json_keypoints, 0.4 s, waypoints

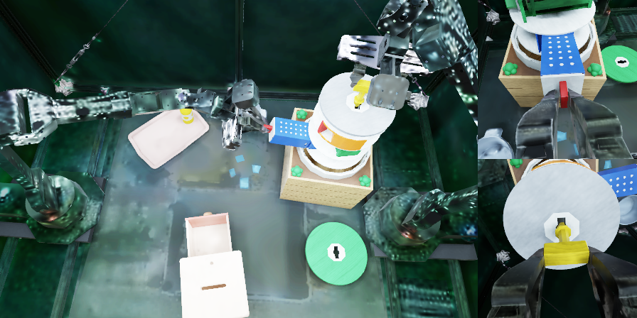R 157 -250 422, -1 -1 -100, 19 98 -1, 42. L 156 -70 250, -1 -88 -48, -100 2 0, 7. Camera -232 -27 927, 41 2 -91, 5 -100 1
{"right": {"points": [158.2, -248.8, 542.2, 150.8, -280.9, 422.6, 162.8, -219.6, 421.7]}, "left": {"points": [157.5, 34.6, 307.8, 142.3, -70.3, 249.8, 169.7, -70.7, 249.8]}}

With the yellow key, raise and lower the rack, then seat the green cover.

{"right": {"points": [158.3, -248.8, 542.4, 155.0, -260.1, 422.5, 158.8, -240.5, 422.3]}, "left": {"points": [159.4, 30.1, 303.9, 147.9, -76.2, 248.5, 167.9, -76.6, 248.7]}}
